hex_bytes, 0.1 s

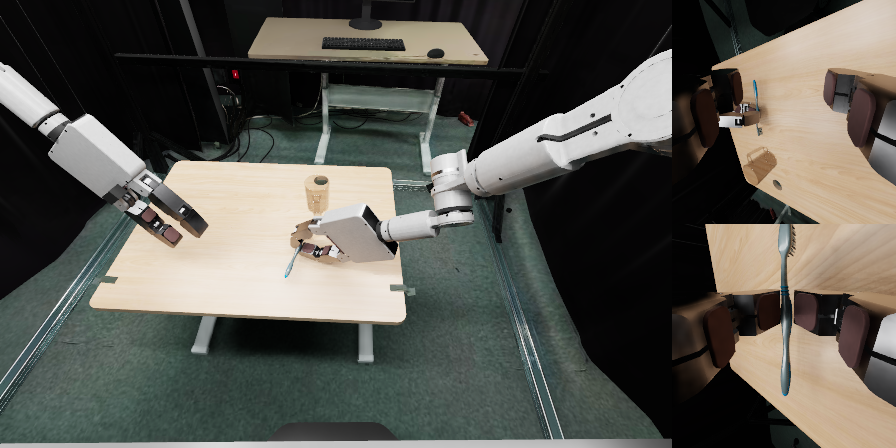R -102 700 548, -73 60 33, 58 80 -19, 16. L -335 556 464, 58 80 -18, -76 61 24, 102. Base. Camera 732, 0 74 67, 100 -1 0

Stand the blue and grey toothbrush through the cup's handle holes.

7E87D57E77EF8367BDD9A80080080080080080002C800800800
